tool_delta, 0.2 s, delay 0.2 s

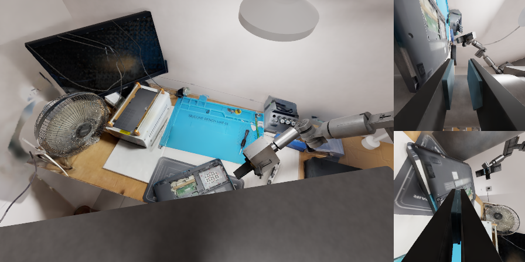R 151 680 207, -76 45 -47, -53 -84 6, 0. L -143 673 41, 92 0 39, 0 -100 -1, 17. Base. Head -9 60. Camera 769, 0 87 50, 100 0 0

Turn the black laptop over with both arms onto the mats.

R504499501500500500519 L495477499500499499517 B500500500 E500499
